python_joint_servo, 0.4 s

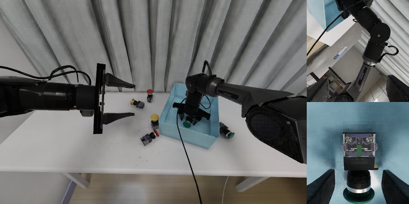R joints 16 138 -110 -4 66 47, 468 -178 35, 6 -6 -100, -50 -86 2, 53. L joints -9 91 -58 -85 62 -23, 326 52 283, 25 -92 -29, 72 -2 69, 65. Camera 88 -8 486, 75 0 -66, -1 -100 0
right.servo_j([0.282, 2.406, -1.921, -0.072, 1.146, 0.822])
right.gripper.move(0.053)
left.servo_j([-0.149, 1.592, -1.021, -1.490, 1.085, -0.393])
left.gripper.move(0.065)

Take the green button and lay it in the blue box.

right.servo_j([0.284, 2.191, -1.815, -0.081, 1.126, 0.828])
right.gripper.move(0.059)
left.gripper.move(0.066)
